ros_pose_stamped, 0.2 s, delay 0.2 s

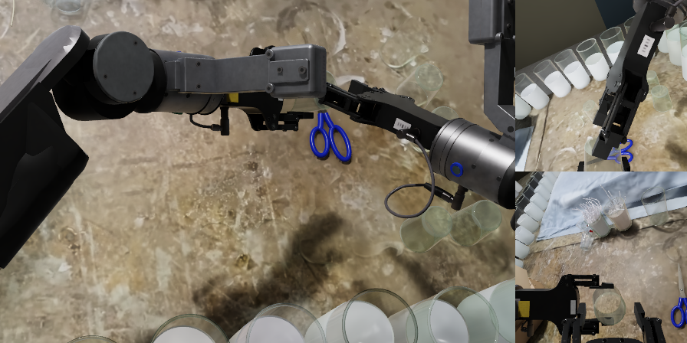R 455 -282 239, 71 44 -55, 15 -86 -49, 60. L 475 -248 200, 15 -85 -50, -92 7 -39, 46. Camera 142 2 864, 33 -25 -91, -17 -96 21
right_pose: {position: {x: 0.4545, y: -0.2819, z: 0.2390}, orientation: {x: -0.880, y: 0.034, z: -0.394, w: 0.263}}
right_gripper: {position: 0.0604}
left_pose: {position: {x: 0.4749, y: -0.2483, z: 0.1997}, orientation: {x: 0.518, y: -0.696, z: 0.446, w: 0.221}}
left_gripper: {position: 0.0460}

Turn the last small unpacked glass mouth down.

right_pose: {position: {x: 0.4667, y: -0.2645, z: 0.2147}, orientation: {x: -0.879, y: 0.034, z: -0.394, w: 0.265}}
right_gripper: {position: 0.0608}
left_pose: {position: {x: 0.4742, y: -0.2496, z: 0.2021}, orientation: {x: 0.522, y: -0.691, z: 0.446, w: 0.228}}
left_gripper: {position: 0.0000}
